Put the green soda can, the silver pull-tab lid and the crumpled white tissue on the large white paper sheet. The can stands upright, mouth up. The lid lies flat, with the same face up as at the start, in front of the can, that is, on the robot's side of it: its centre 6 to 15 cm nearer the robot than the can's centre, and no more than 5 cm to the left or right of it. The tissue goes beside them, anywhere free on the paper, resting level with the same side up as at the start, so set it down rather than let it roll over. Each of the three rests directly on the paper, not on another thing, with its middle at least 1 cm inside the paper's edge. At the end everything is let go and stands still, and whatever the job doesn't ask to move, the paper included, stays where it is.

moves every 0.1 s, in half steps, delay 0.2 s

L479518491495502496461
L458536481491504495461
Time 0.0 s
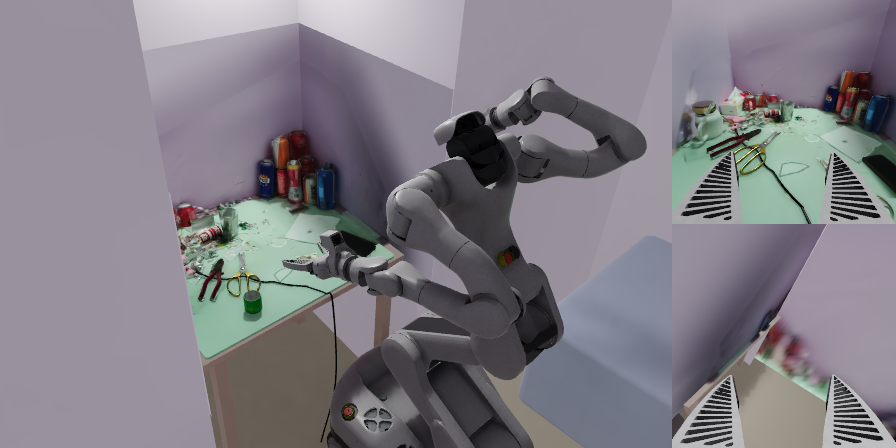C535 R588722690449562560543459580119e697695626 L474767600441535573577498564119e577715474

L451542481491506492479
L450546482489506491500
L457540486491506492500
L456538487491506492500e440538495
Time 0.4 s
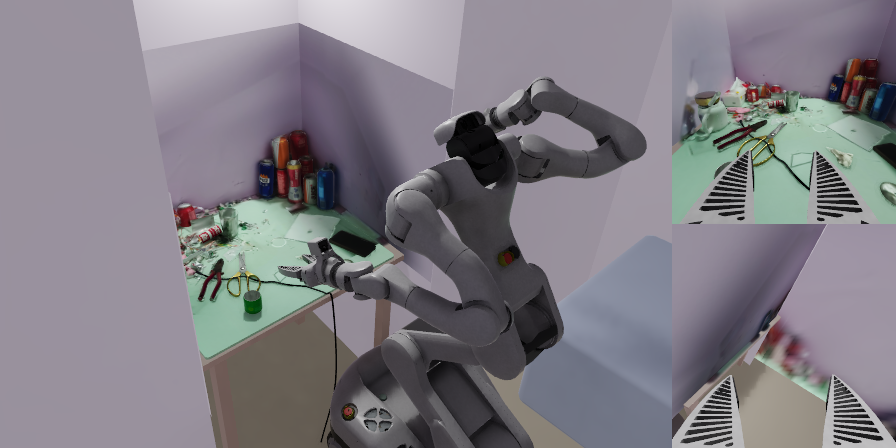C535 R588722690449562560543459580119e697695626 L466774596444542571579500562078e572721474

L451542483491506492500e431536493
L455540486491508492500
L453536485491506492500
L453530482491506492500
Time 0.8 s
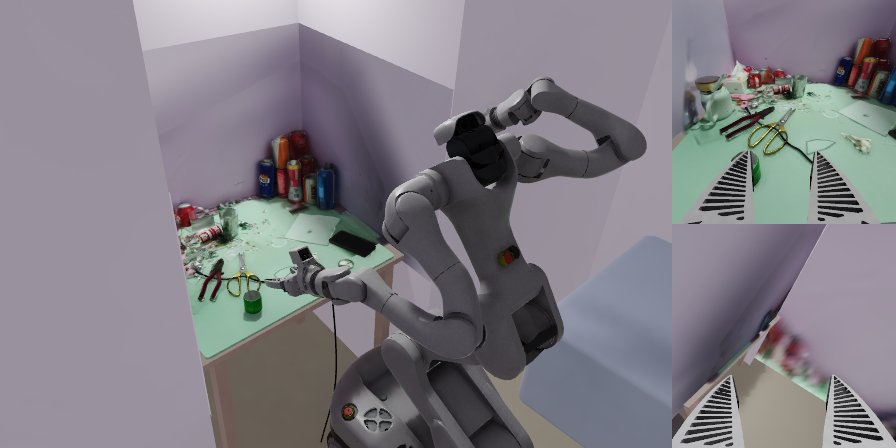C535 R588722690449562560543459580119e697695626 L456783591449550570581500559079e561729474

L457526486492506494500
L469520490494504495500
L475512492495504496500
L478508492
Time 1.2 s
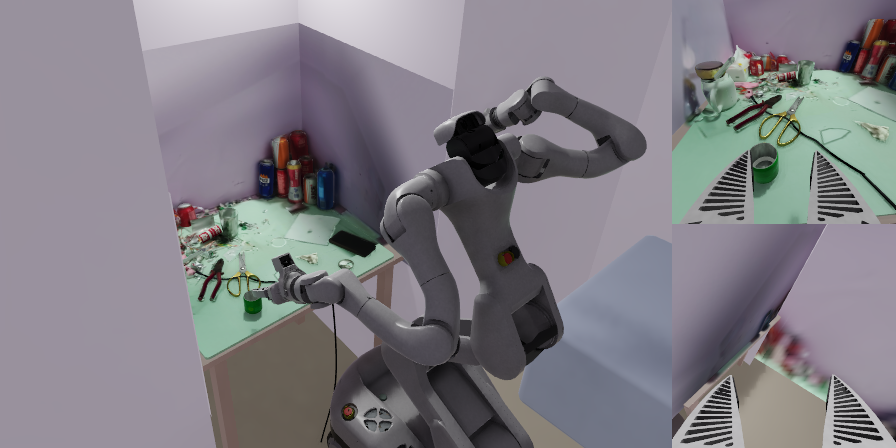C535 R588722690449562560543459580119e697695626 L448789587454557568583500556079e550733473

L479508493497502497500
L484506494
L488504495497502497500
L491504495
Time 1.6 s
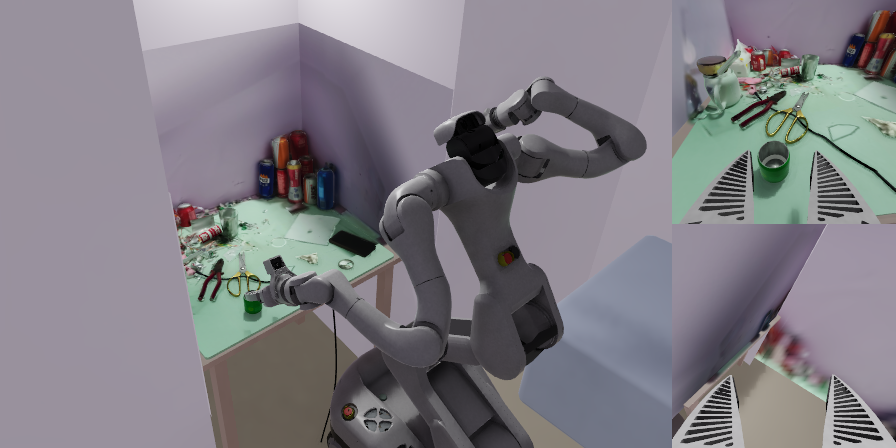C535 R588722690449562560543459580119e697695626 L443790585456559567584500555079e544734473

L491504498
L491504498498502496500
L490504497
L491502498
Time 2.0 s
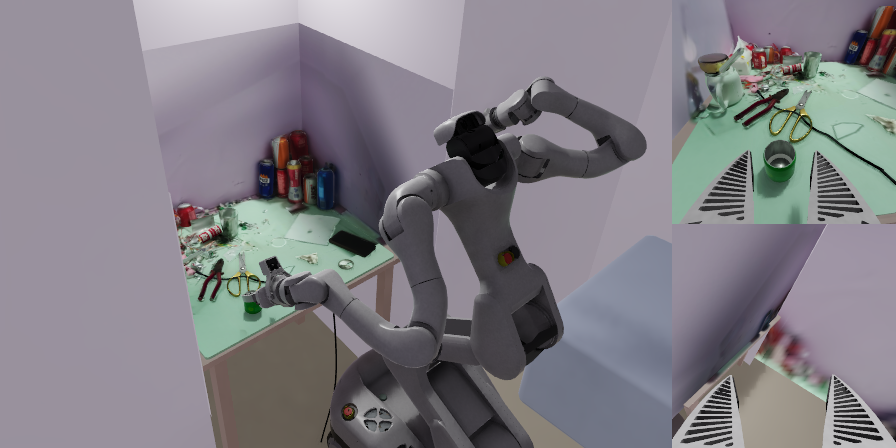C535 R588722690449562560543459580119e697695626 L441791584457561567584500554079e541734473

L498502499
hold
hold
hold
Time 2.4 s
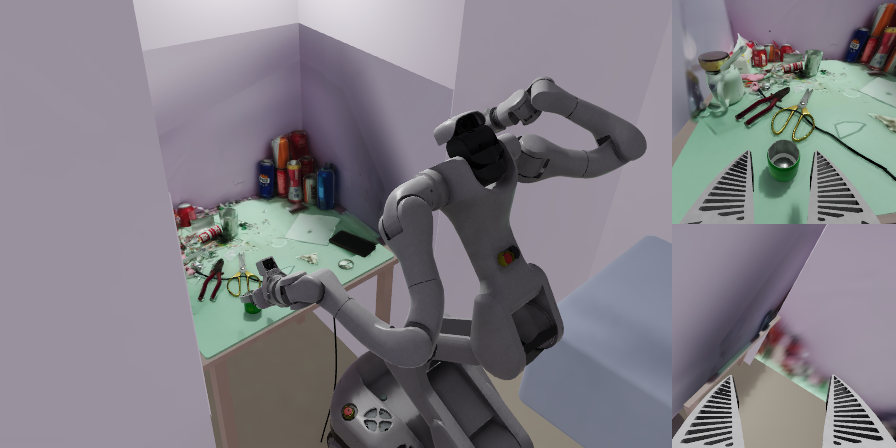C535 R588722690449562560543459580119e697695626 L440792584458562567584500554079e539734474

L497516510
L490530518
L482534519
L480528515
L484522513
L487518510
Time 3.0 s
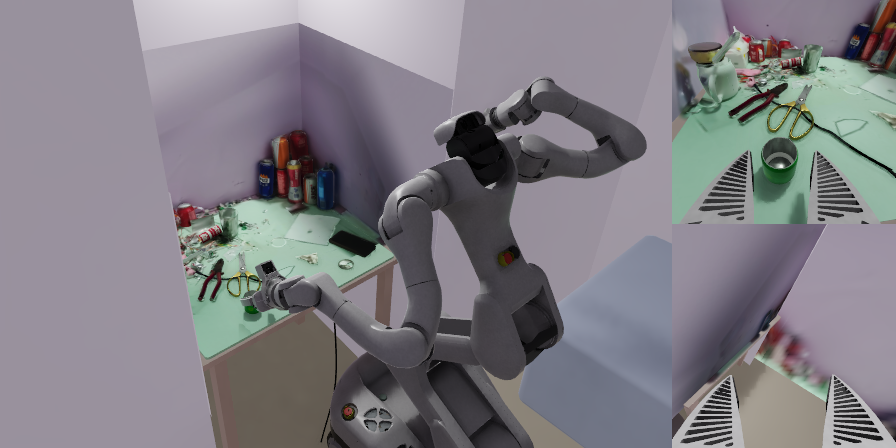C535 R588722690449562560543459580119e697695626 L439798587459562567585498553079e536736475

L488510505
L489508504
L491508505
L491510505
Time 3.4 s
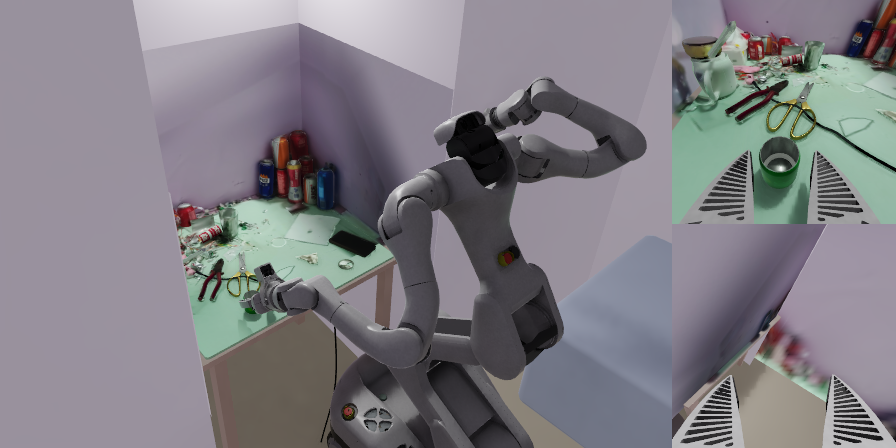C535 R588722690449562560543459580119e697695626 L438801589459562567585498553079e535738477

L489508504
L490508502
L490508502
L492506504
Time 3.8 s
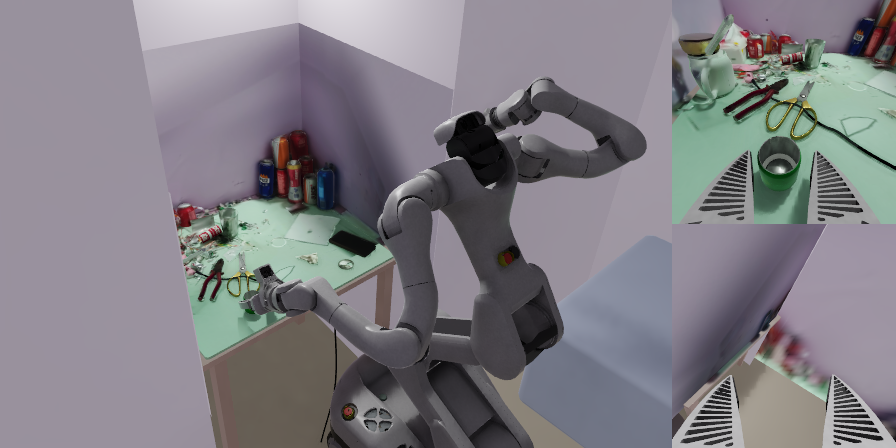C535 R588722690449562560543459580119e697695626 L437803590459562567585498553079e534739477

L492502501497500503495
L493500499497500503495
L496500499499500502492
L496500499499500502492
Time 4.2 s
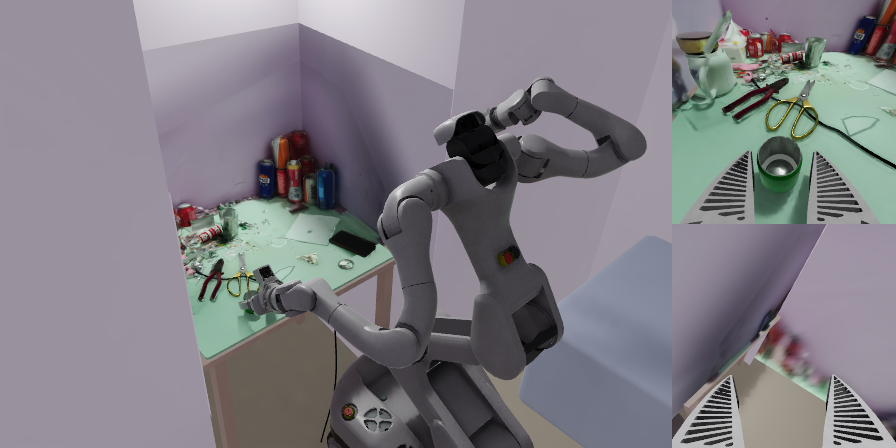C535 R588722690449562560543459580119e697695626 L436804591459562567585499553076e533739478

L496500499499500502492
L497500497500500500492
L498500499500498500492
L500498500500500500492
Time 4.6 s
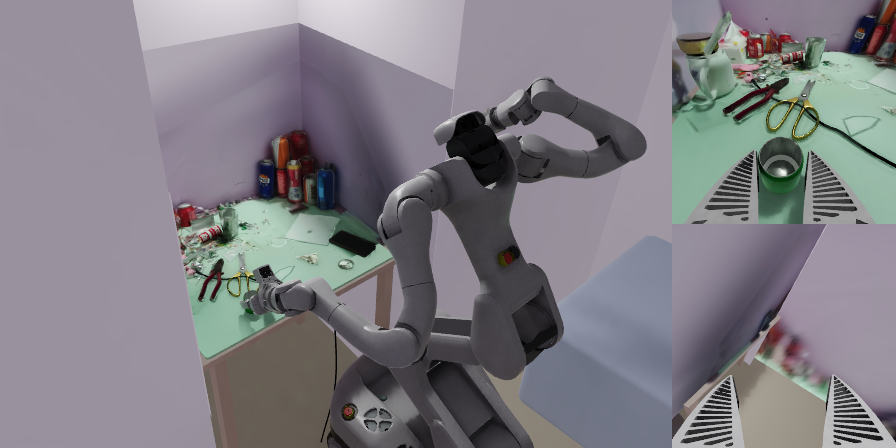C535 R588722690449562560543459580119e697695626 L436804591459562567585499553063e533739478

L502500501500500500492
L502500501500500500495
L500500500500500500495
L500500500500500500506
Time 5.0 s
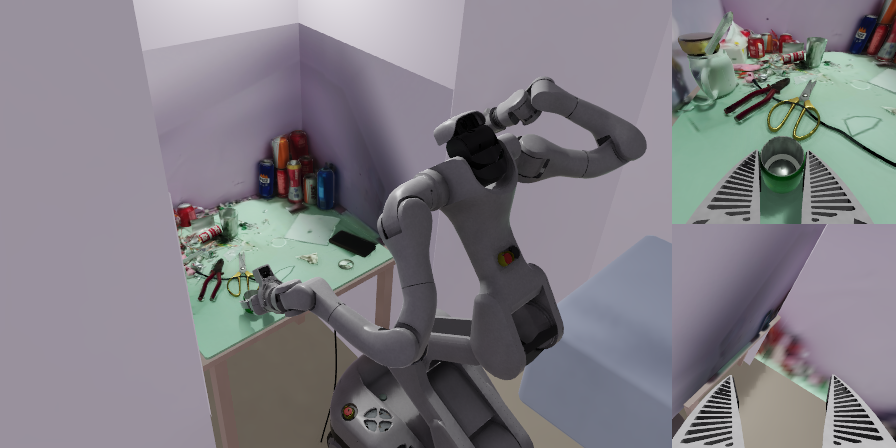C535 R588722690449562560543459580119e697695626 L436804591458562567585499553059e533739478

L503470505
L504438511
L512438539502504501500
L520456561500506500500
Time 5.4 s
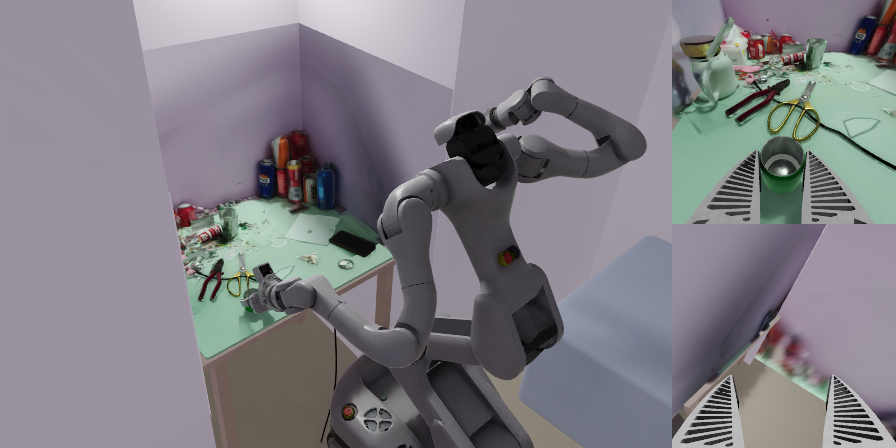C535 R588722690449562560543459580119e697695626 L436800591458562566584500554059e532739478

L524464569501508498500
L513474544
L513486547502506501500
L522496562500508500500
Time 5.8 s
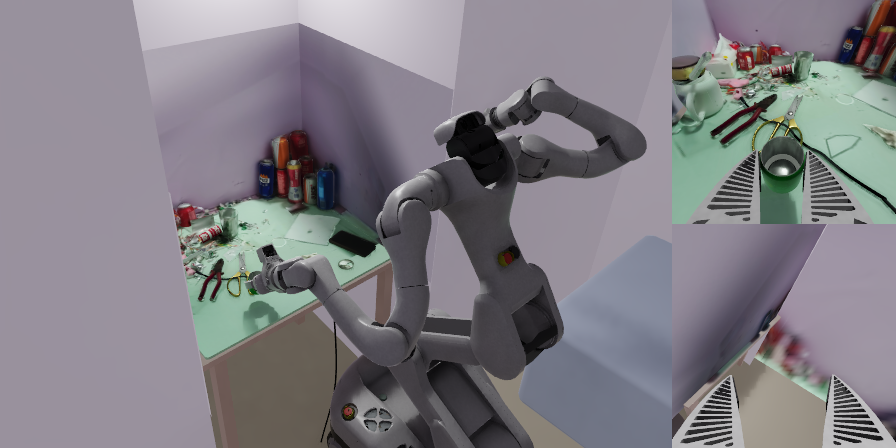C535 R588722690449562560543459580119e697695626 L439792601461562568586499551059e527742482

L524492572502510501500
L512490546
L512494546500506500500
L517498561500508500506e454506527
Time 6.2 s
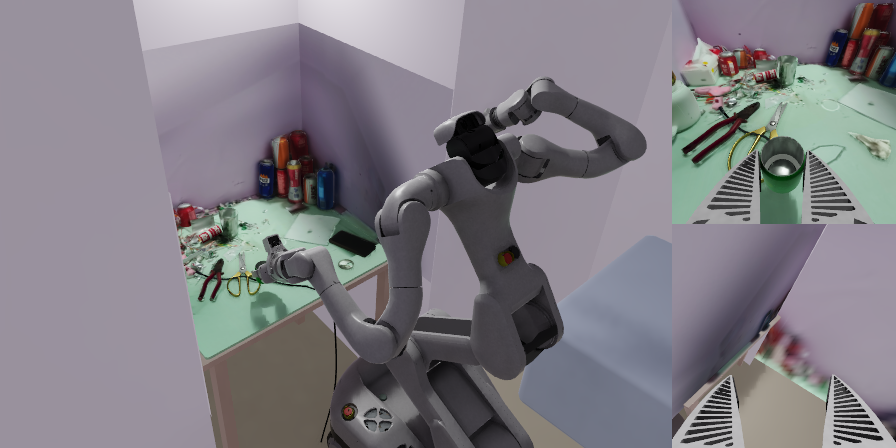C535 R588722690449562560543459580119e697695626 L444791612464562570589499546057e521745487

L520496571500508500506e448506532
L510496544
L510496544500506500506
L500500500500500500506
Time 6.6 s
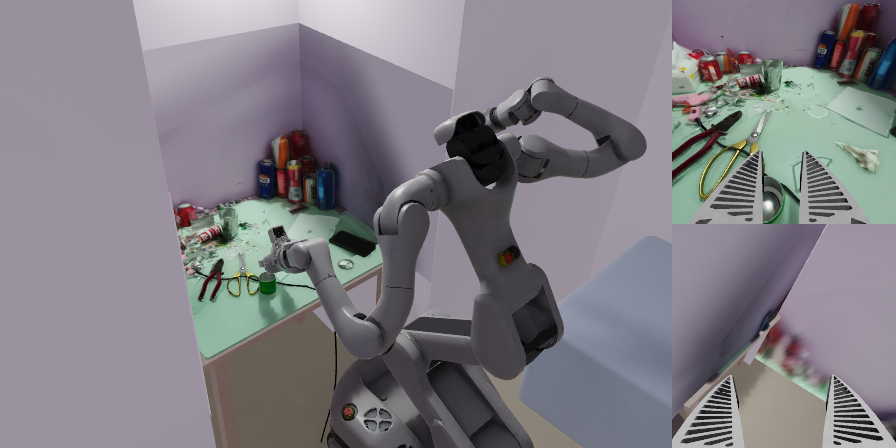C535 R588722690449562560543459580119e697695626 L448791623468562572591499541050e514747491

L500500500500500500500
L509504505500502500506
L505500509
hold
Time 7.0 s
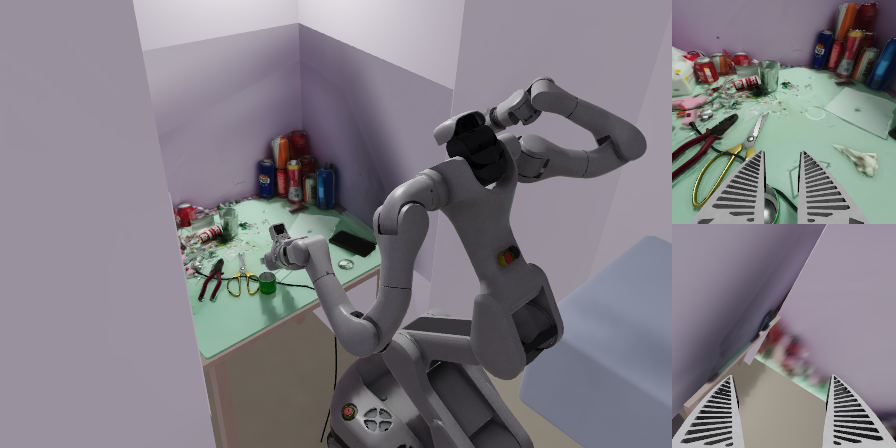C535 R588722690449562560543459580119e697695626 L448791626469562572592499540044e512747493

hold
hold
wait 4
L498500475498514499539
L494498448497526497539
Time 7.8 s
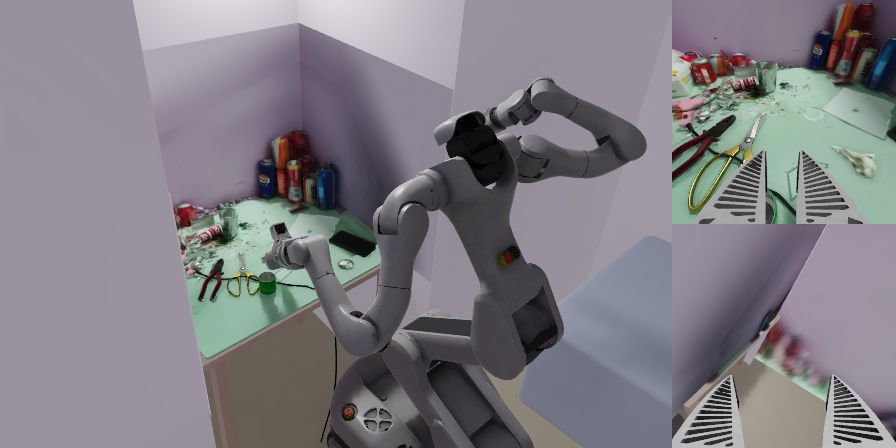C535 R588722690449562560543459580119e697695626 L449791626469562572592500540041e511746492

L497506435494530498523
L504510444494528498500
L503510453496524499500
L500508472496514499500
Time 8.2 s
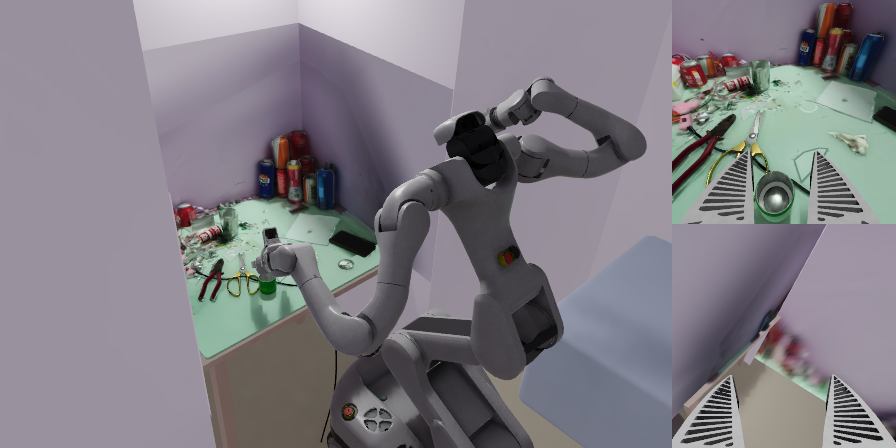C535 R588722690449562560543459580119e697695626 L447790617481563575597499525079e507735484

L501506477496510499500
L501500477497512500500
L498502475497512500500
L499504479498508499500
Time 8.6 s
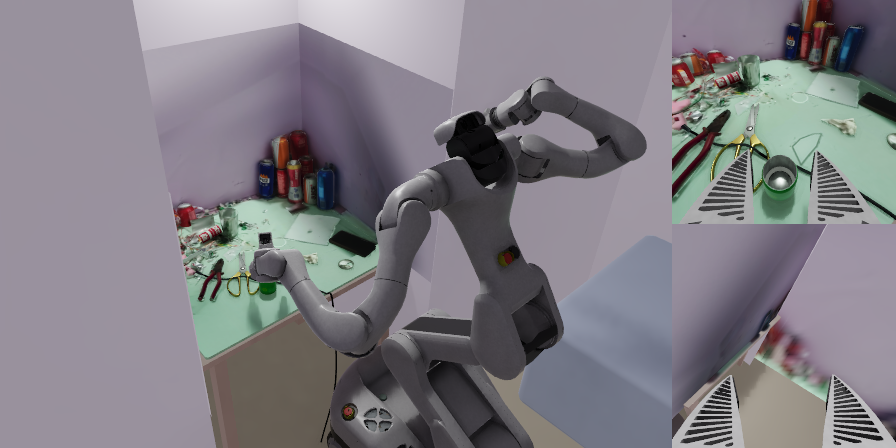C535 R588722690449562560543459580119e697695626 L447790612490564576599499514080e505728480

L498504483498506499500
L500502484497506500500
L499500486499506502500
L500502484500508500500
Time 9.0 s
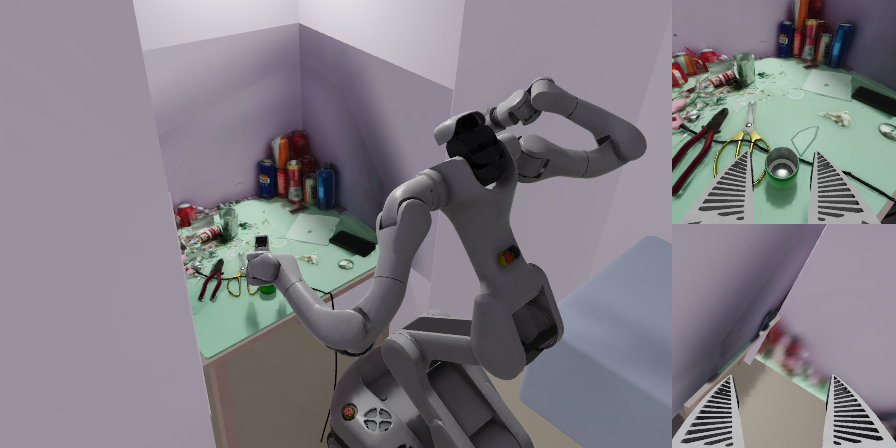C535 R588722690449562560543459580119e697695626 L446790608494565576600499509080e504724478

L500502484498506499500
L498502490
L501502496
L503502497
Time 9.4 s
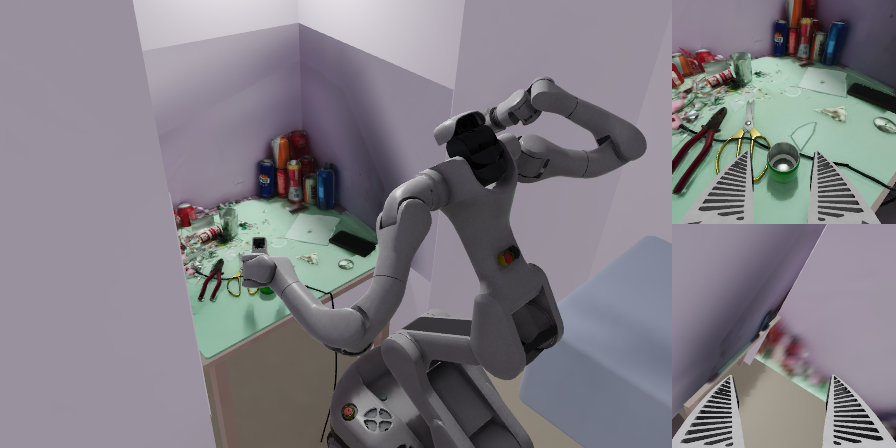C535 R588722690449562560543459580119e697695626 L446790606497565576600499505080e503722478

hold
hold
hold
hold
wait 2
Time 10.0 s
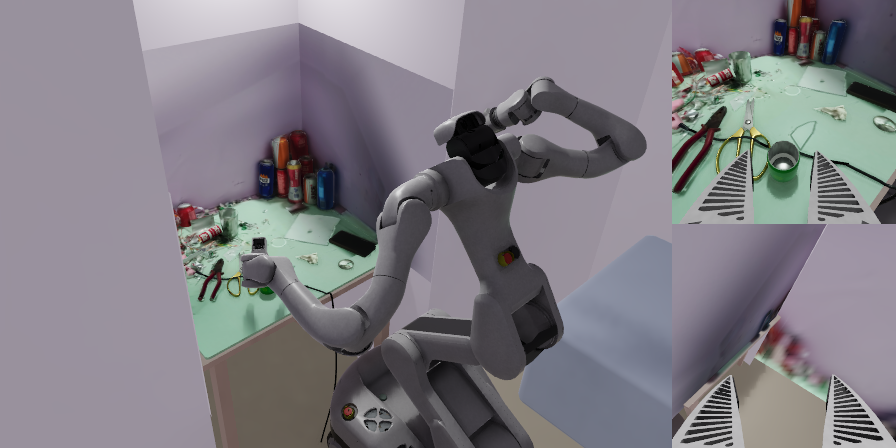C535 R588722690449562560543459580119e697695626 L446791606497566575600499505080e503722478

L501516508
L500532518
L494536523
L491530521
L490524518
L492518516
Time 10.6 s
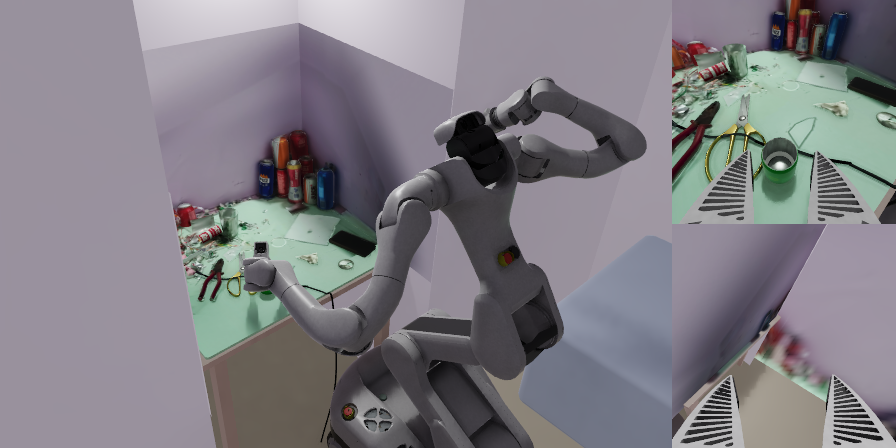C535 R588722690449562560543459580119e697695626 L447797609498566575600498504080e501724480

L491508511
L492506509
L494510508
L494510508
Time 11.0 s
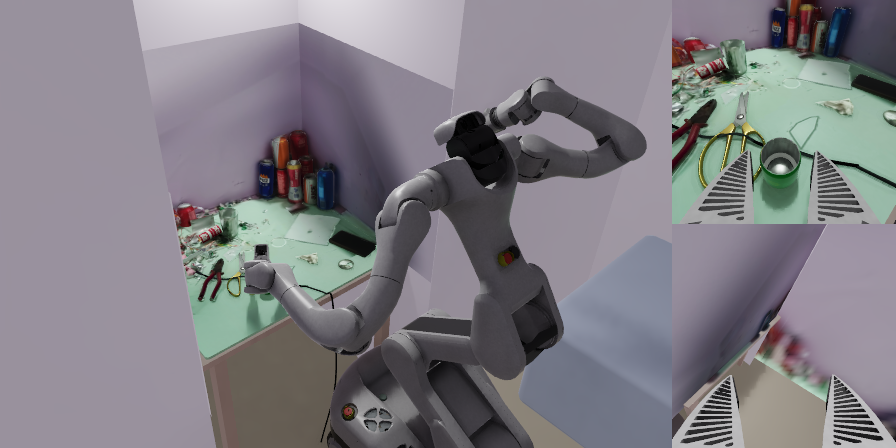C535 R588722690449562560543459580119e697695626 L447801611498566575600498504080e500726482

L494508508
L494508508
L494510508
L495506506
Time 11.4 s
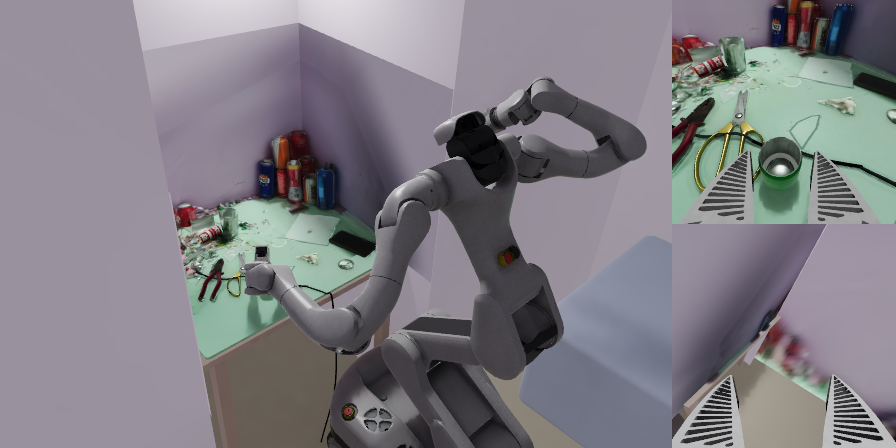C535 R588722690449562560543459580119e697695626 L447803612498566575600498504080e500727483

L495502503502500501495
L495500503502500501495
L496500502500500500492
L499500502500500500492
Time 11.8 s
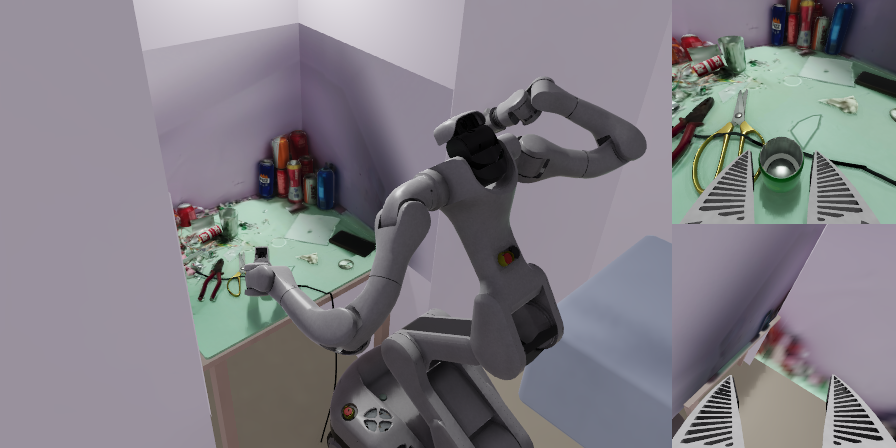C535 R588722690449562560543459580119e697695626 L446804613498566575600499504076e499727483

L499500502500500500492
L500502500500500500492
L498500499500500500492
L500500500500500500492
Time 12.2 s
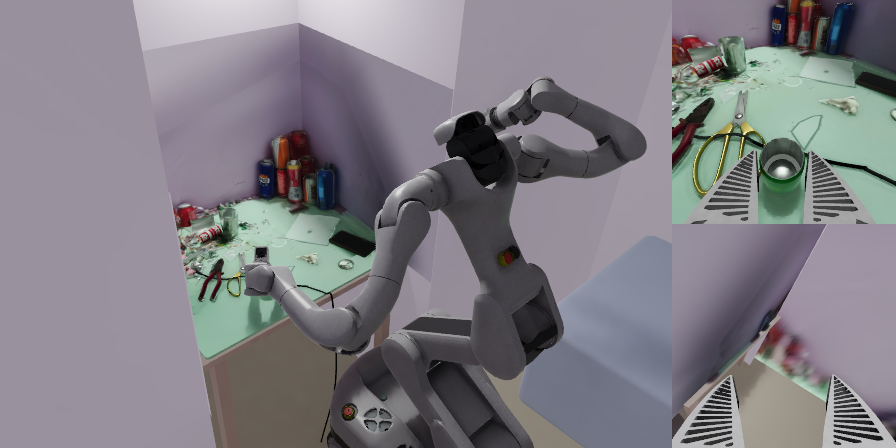C535 R588722690449562560543459580119e697695626 L446804613498566575600499504063e499727483

L500500500500500500492
L500500500500500500495
L500500500500500500495
L500500500500500500506
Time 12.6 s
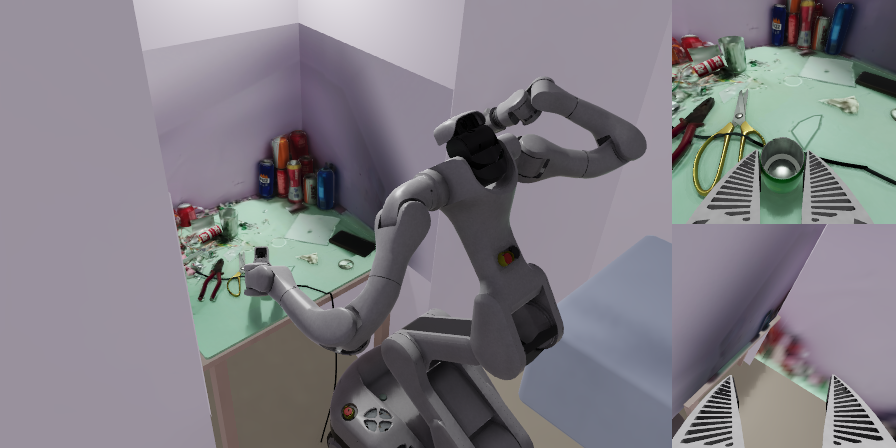C535 R588722690449562560543459580119e697695626 L446804613498566575600499504059e499727483

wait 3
L501468506
L503438513
L515440538
L523458557
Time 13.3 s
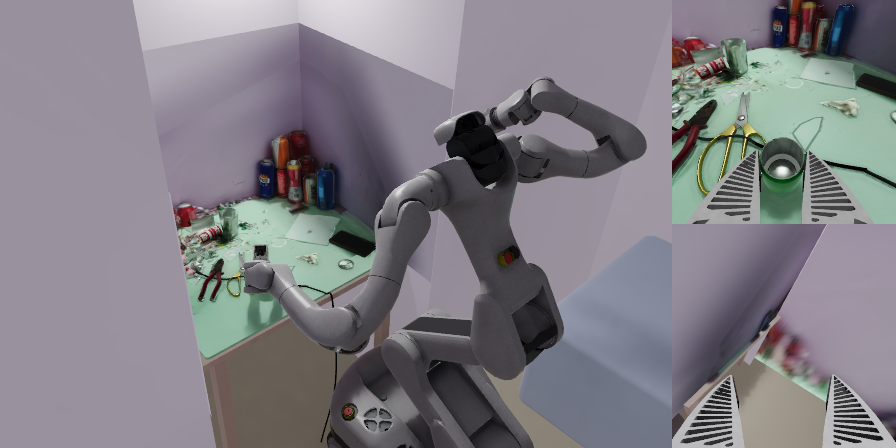C535 R588722690449562560543459580119e697695626 L445800613497566575600499504059e498727484

L522462567
L511472543
L512482546
L520492561
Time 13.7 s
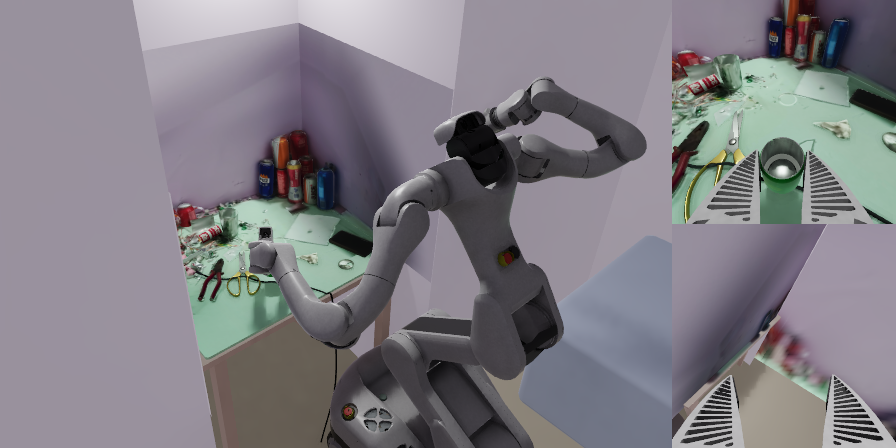C535 R588722690449562560543459580119e697695626 L449793623498566575600499504059e494728488

L521486575
L511484550
L511484550
L520494563
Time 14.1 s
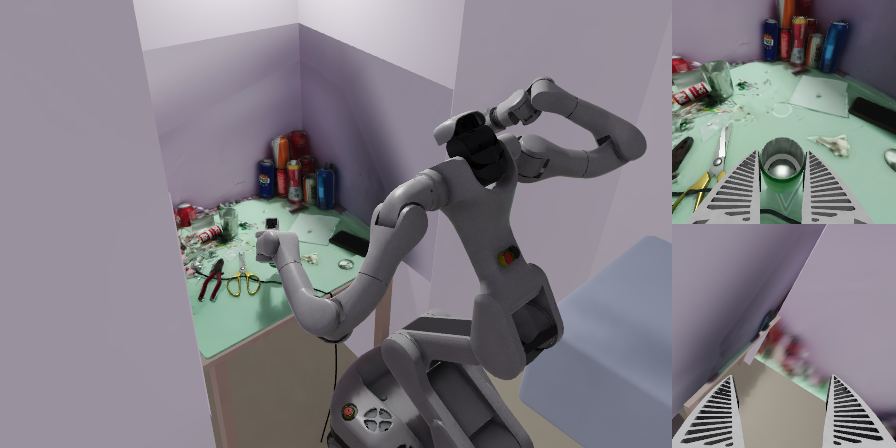C535 R588722690449562560543459580119e697695626 L453792634498566575600499504059e489731495

L523488576
L511484553
L511486553
L519496562
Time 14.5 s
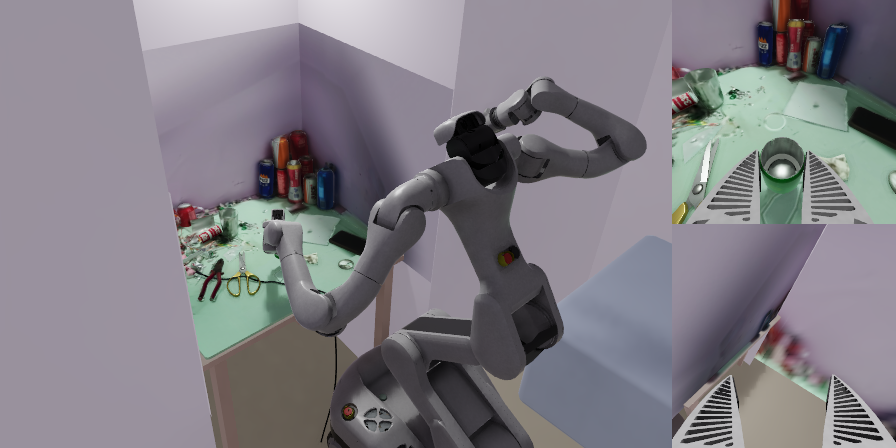C535 R588722690449562560543459580119e697695626 L456792645498566575600499504059e486735504

L520490573
L508488550
L505488551e481502542
L512496561e480502553
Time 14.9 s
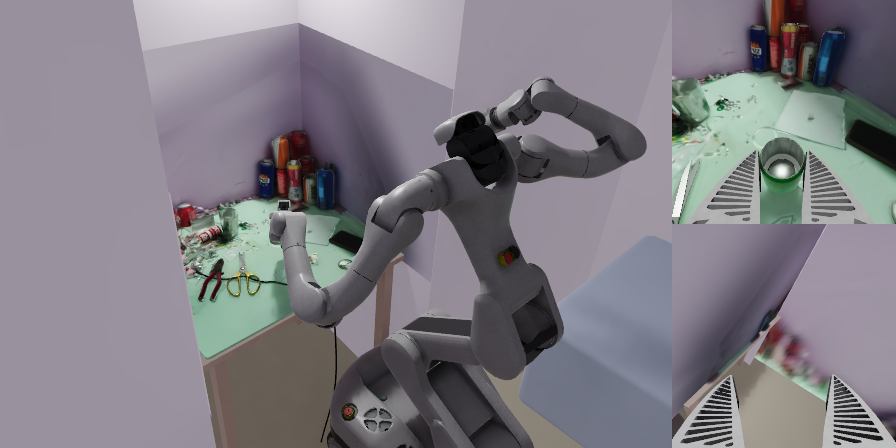C535 R588722690449562560543459580119e697695626 L461792656498566575600499503059e483738514

L518492572502502501500
L511488550
L508488550
L514496561
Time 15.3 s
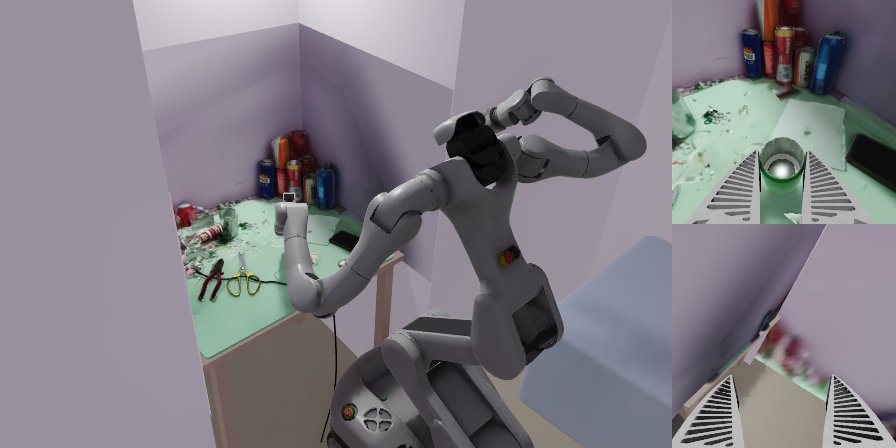C535 R588722690449562560543459580119e697695626 L464791667499566575600499503059e480739524

L520492573
L509490552
L509490552
L514496561e490492559
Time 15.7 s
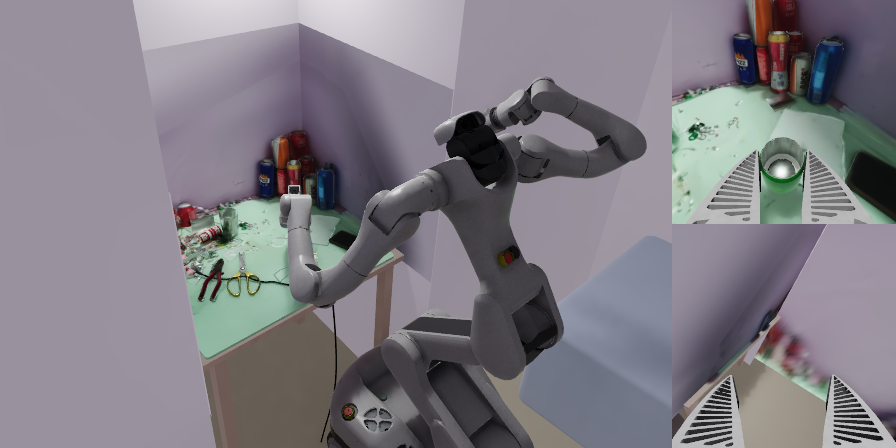C535 R588722690449562560543459580119e697695626 L468791678499566575600499503059e479741535

L523492573e490488569
L511486553
L515486554
L522496565
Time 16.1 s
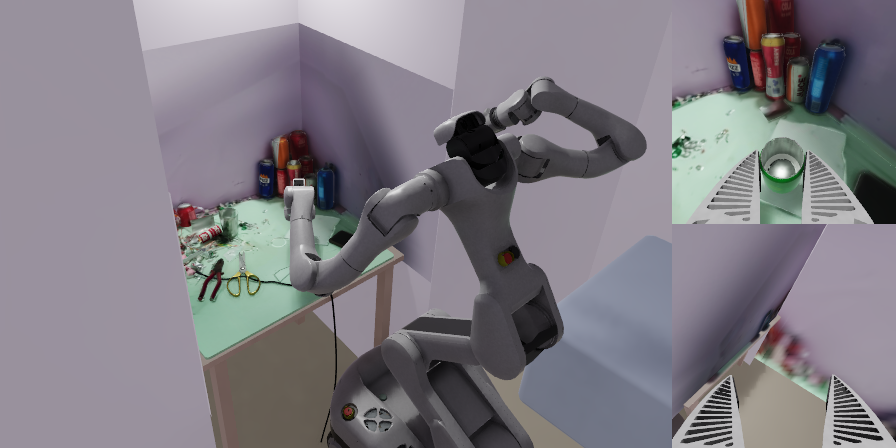C535 R588722690449562560543459580119e697695626 L470792689498566575600500503059e478740545

L525494577
L512490554
L512500549e497486539
L512516549e498486540
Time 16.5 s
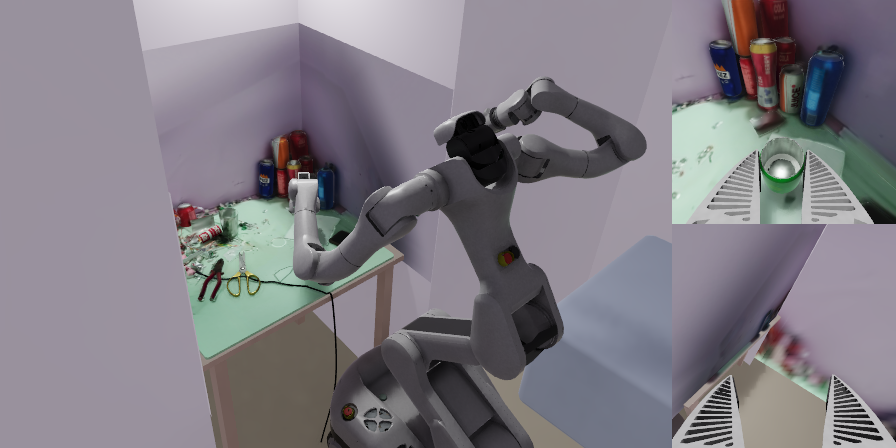C535 R588722690449562560543459580119e697695626 L474792700498566575600499503059e479740555

L513514550
L510508542
L506502528
L504508517
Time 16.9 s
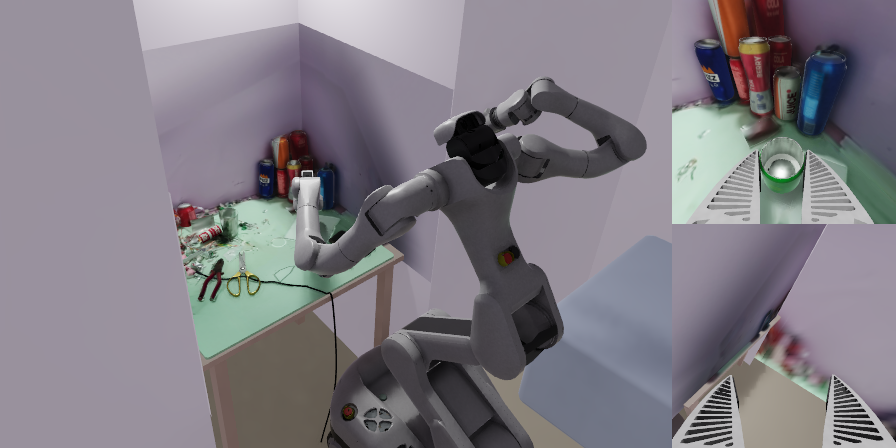C535 R588722690449562560543459580119e697695626 L477796708498566575600499503059e479738562

L502514510
L503516505
L505514504
L507514504
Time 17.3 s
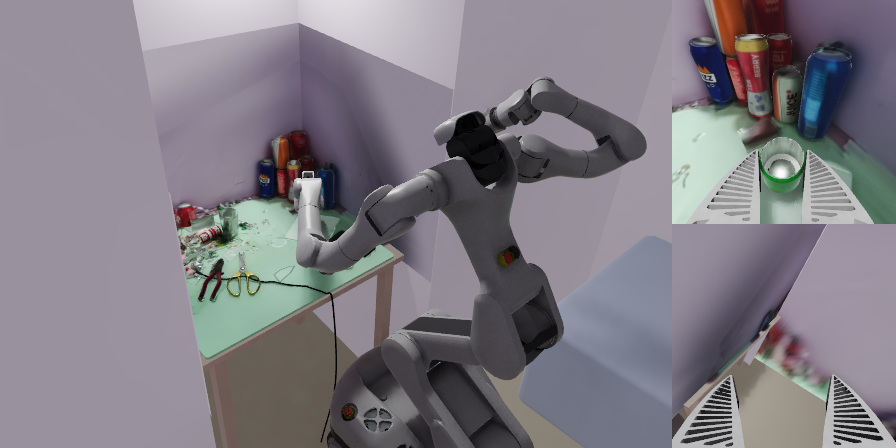C535 R588722690449562560543459580119e697695626 L477798711498566575600500503059e480738565

L506512505
L506510505
L505510504
L506508502
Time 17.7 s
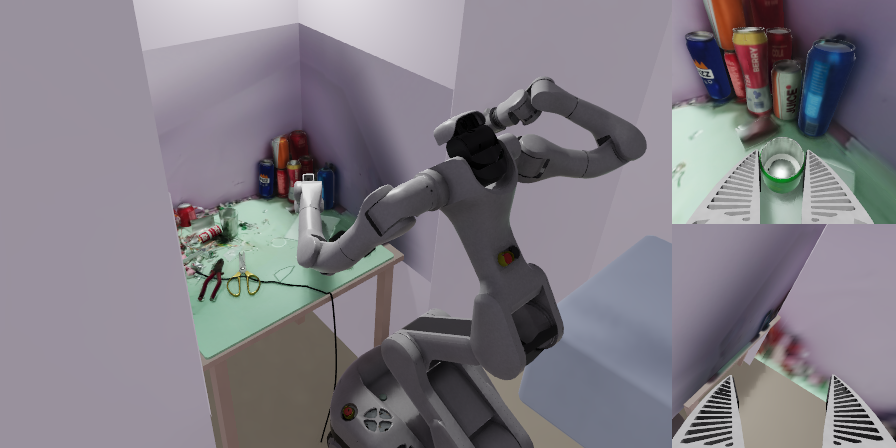C535 R588722690449562560543459580119e697695626 L477801712498566575600500503059e480738565

L506506502
L506502502
L506500502
L506498502
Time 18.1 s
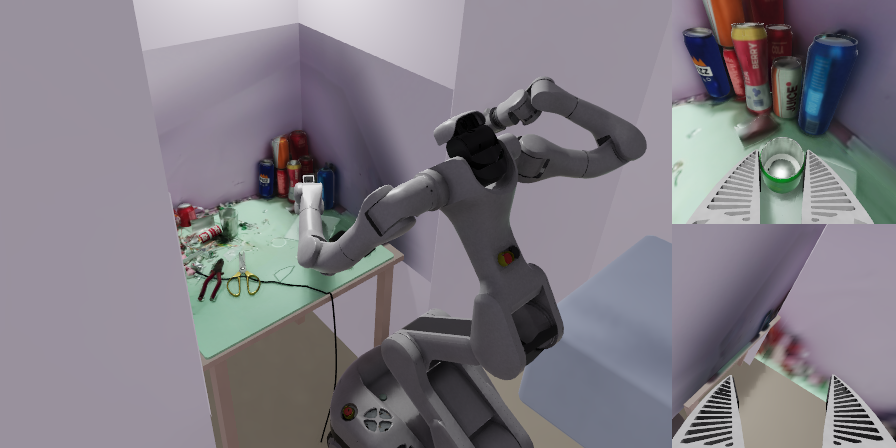C535 R588722690449562560543459580119e697695626 L477802712498566575600500503059e481738565

L504498501
L504500501
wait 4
L500498500500502500518
L500498500500502500518
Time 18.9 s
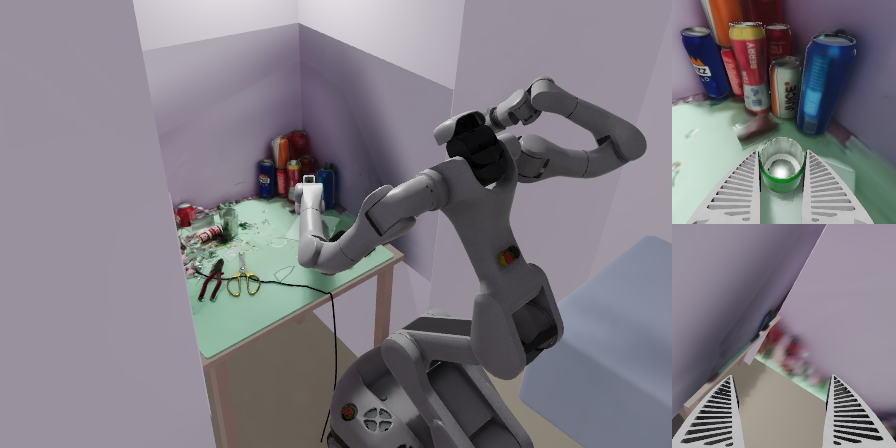C535 R588722690449562560543459580119e697695626 L478803712498565576600500503059e481738565

L494498501500500500512
L494500501
L496500499
hold
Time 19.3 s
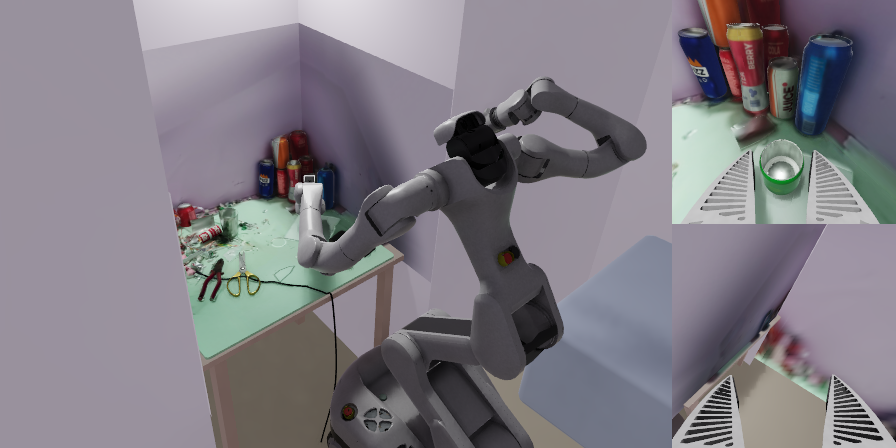C535 R588722690449562560543459580119e697695626 L478802712499565576600499502075e481738565

hold
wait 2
L499474479
L502448457
L512442429
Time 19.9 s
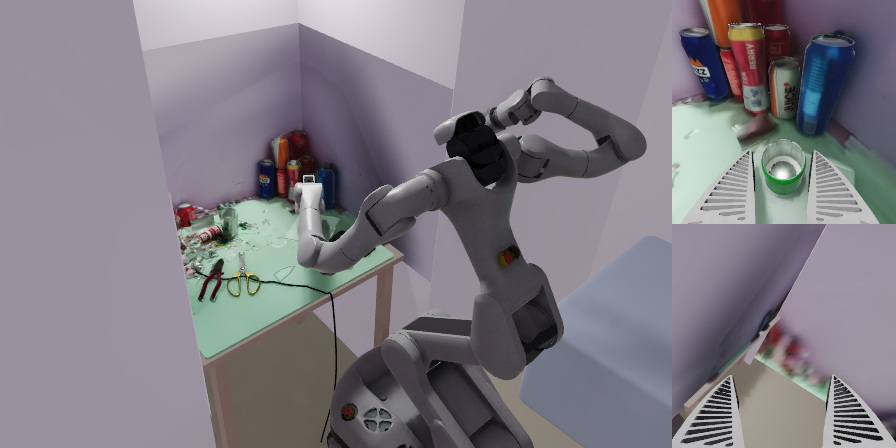C535 R588722690449562560543459580119e697695626 L478801712499565576600499502075e480738564

L518446412497502500500
L528474412497506500493
L533498419497508500493
L536510421496506499500
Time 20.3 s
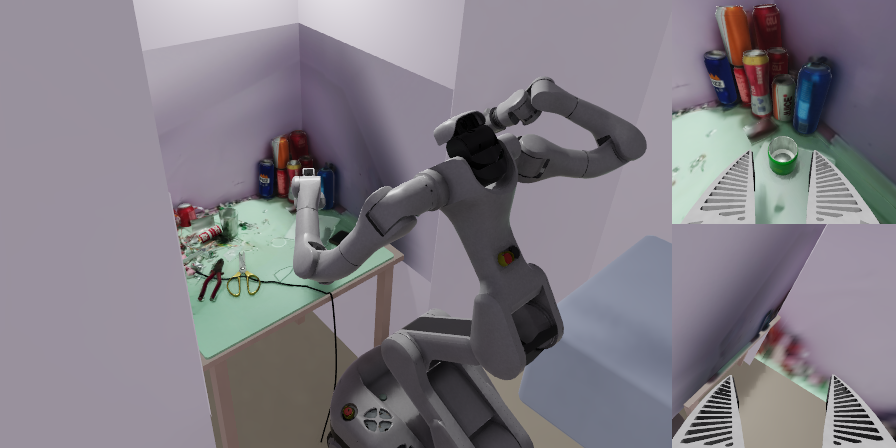C535 R588722690449562560543459580119e697695626 L479788699499564576600499502074e478740554

L526510449e490492458
L528518453497504500500e489488457
L523514444499504502500
L535518433497506500500
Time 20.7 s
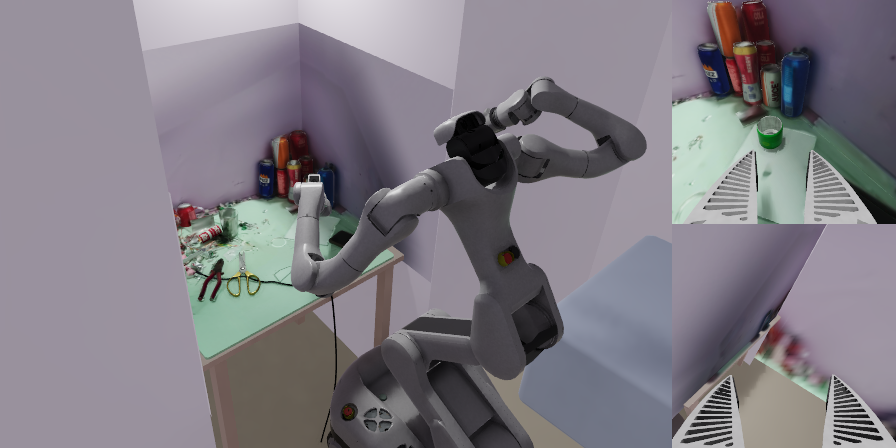C535 R588722690449562560543459580119e697695626 L485788687502566575600499498068e478741543

L527518455
L528518453498504499500e495484452
L535516441498506499500e494478438
L533520429
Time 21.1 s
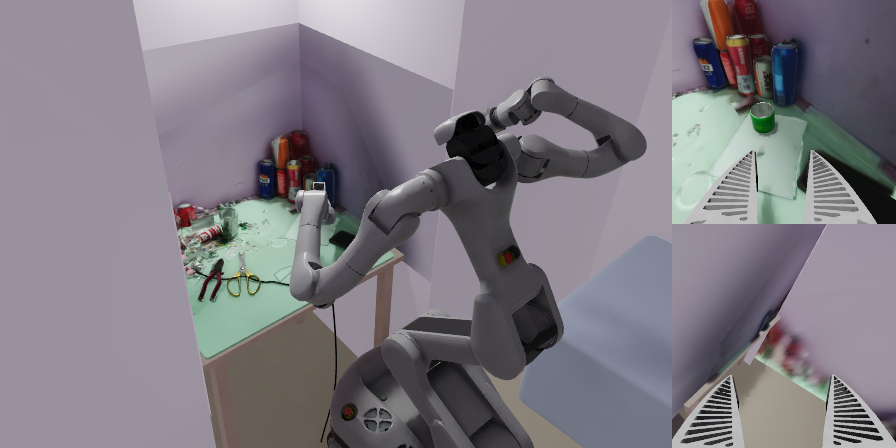C535 R588722690449562560543459580119e697695626 L490790677504566575600499495068e478740533

L522516454
L531518453498504499500
L534514443500506500500e500470440
L544522430498508499500e502462432
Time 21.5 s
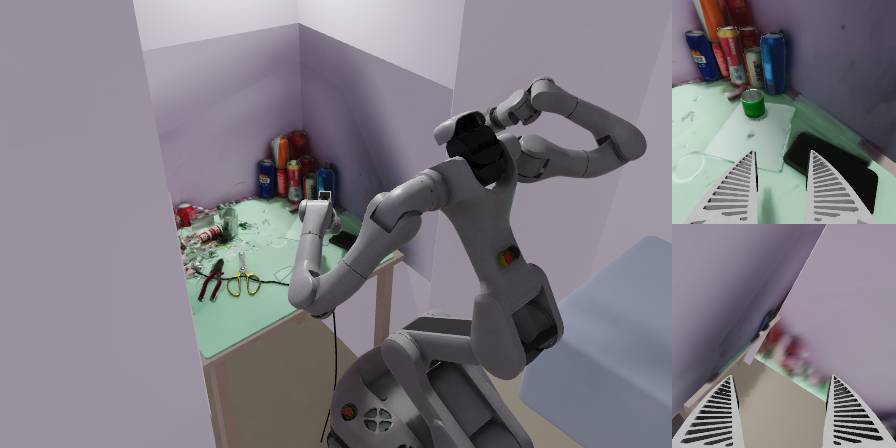C535 R588722690449562560543459580119e697695626 L494792667506566575600500493068e478737523

L527518452
L531518450497504497500
L534516443498506499500
L541522438497506497500
